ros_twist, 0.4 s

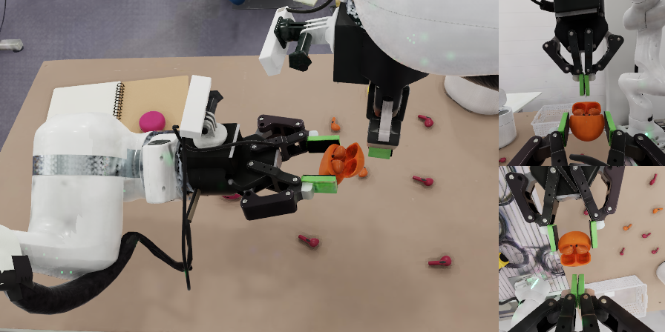R 339 -67 280, -2 -3 -100, 98 -17 -2, 3. L 342 -18 243, -10 -98 15, -99 10 0, 49. Camera -12 18 694, 61 10 -78, 7 -99 -8

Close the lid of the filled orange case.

right_twist: {linear: {x: 0.001, y: 0.003, z: -0.085}, angular: {x: 1.07, y: -0.19, z: 0.11}}
right_gripper: {position: 0.018}
left_twist: {linear: {x: 0.000, y: 0.002, z: 0.006}, angular: {x: 0.61, y: -0.06, z: 0.00}}
left_gripper: {position: 0.009}
